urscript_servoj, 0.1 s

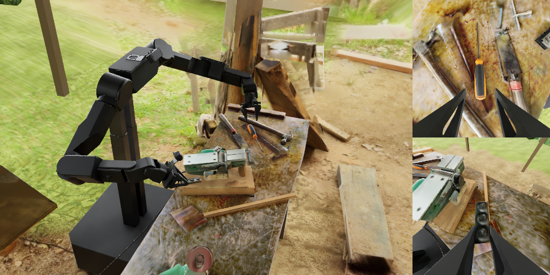R joints 10 52 -13 -105 -58 33 46, 373 -357 181, 66 47 -58, 60 -80 4, 25. L joints 39 -52 -40 66 51 -57 -48, 472 346 80, 25 -43 -87, -87 -49 0, 53. Camera 862 -1469 1219, -28 78 -56, 94 34 0
servoj([0.1663, 0.9100, -0.2351, -1.8311, -1.0055, 0.5845, 0.8018]) # right
rq_move(190) # right
servoj([0.6825, -0.9015, -0.6962, 1.1566, 0.8975, -0.9893, -0.8463]) # left
rq_move(119) # left

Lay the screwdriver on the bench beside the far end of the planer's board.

servoj([0.1971, 0.8710, -0.2312, -1.7800, -0.9268, 0.5963, 0.7467]) # right
rq_move(255) # right
servoj([0.6841, -0.8971, -0.6969, 1.1367, 0.8985, -0.9914, -0.8440]) # left
rq_move(118) # left
